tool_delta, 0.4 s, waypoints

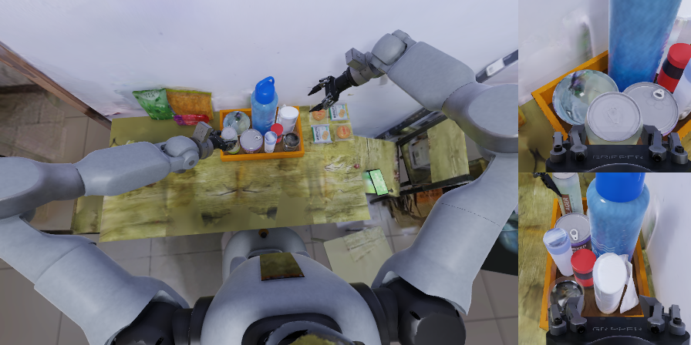R 201 723 471, -58 82 0, -1 0 100, 69. L -115 815 369, 38 76 53, 82 0 -58, 64. Camera 957, 0 97 26, 100 -1 0

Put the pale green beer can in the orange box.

R500500500500500500499 L491499509500500500494
